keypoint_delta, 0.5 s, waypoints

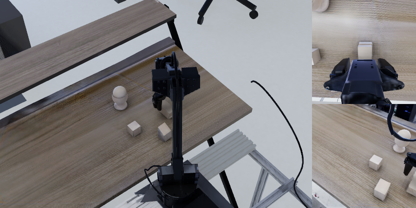R 28 979 918, 0 100 0, 77 0 64, 55. Camera 1032, 0 73 68, 100 0 0

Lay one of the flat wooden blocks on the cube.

R498523500507500503497499496
